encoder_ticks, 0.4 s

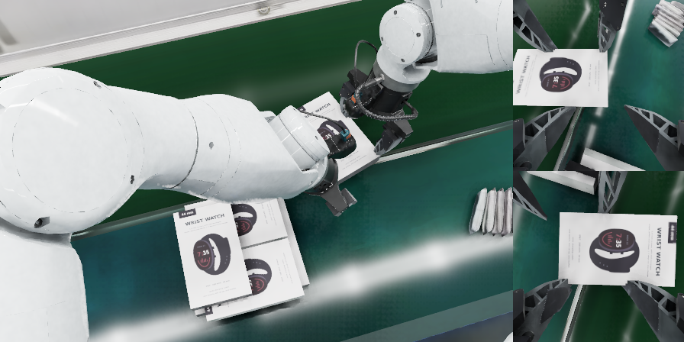R joints -150 57 107 -84 51 -10 46, 436 -272 73, -6 17 -98, 96 27 -1, 79. L joints 156 100 -131 -91 -125 14 2, 363 -180 69, 13 -45 -89, -96 -29 0, 79. Camera 96 28 787, 40 -11 -91, -27 -96 0
337,2692,3261,1095,2632,1937,2567,79,3823,3188,560,1012,623,2204,2073,79

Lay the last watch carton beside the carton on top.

460,2635,3275,800,2705,2131,2450,79,3717,3074,558,779,711,2195,2076,79
